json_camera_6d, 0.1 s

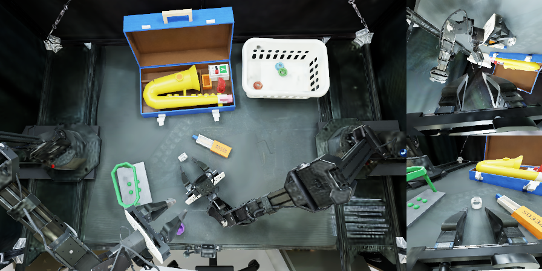R -52 98 836, -58 -69 42, 80 -59 12, 42. L -64 182 627, 72 -42 55, -69 -47 54, 36. Camera 860, -2 -22 -98
{"right": {"position": [-0.052, 0.098, 0.836], "rotation": [-0.166, -0.407, -0.898, 0.795, -0.594, 0.122], "gripper": 0.042}, "left": {"position": [-0.064, 0.182, 0.627], "rotation": [-0.035, 0.774, 0.632, -0.693, -0.474, 0.543], "gripper": 0.036}}

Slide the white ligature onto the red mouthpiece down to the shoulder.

{"right": {"position": [-0.058, 0.089, 0.840], "rotation": [-0.167, -0.407, -0.898, 0.798, -0.591, 0.119], "gripper": 0.042}, "left": {"position": [-0.064, 0.182, 0.627], "rotation": [-0.035, 0.774, 0.632, -0.693, -0.474, 0.543], "gripper": 0.037}}
